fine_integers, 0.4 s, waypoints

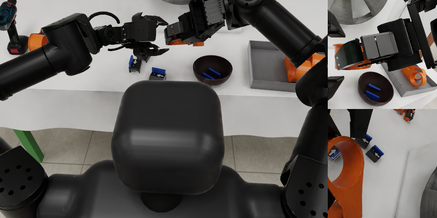R 569 -16 150, 50 44 -75, 41 -88 -24, 75. L 556 22 171, 57 -74 -37, -60 -6 -80, 69. Camera -216 -22 685, 68 5 -74, 5 -100 -2
56861,-1574,14973,-25980,-4665,-8549,7504,55614,2154,17059,-14302,21036,-17291,6900

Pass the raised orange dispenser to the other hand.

56861,-1575,14970,-25982,-4682,-8563,3373,56468,1104,16196,-14334,21060,-17268,2750
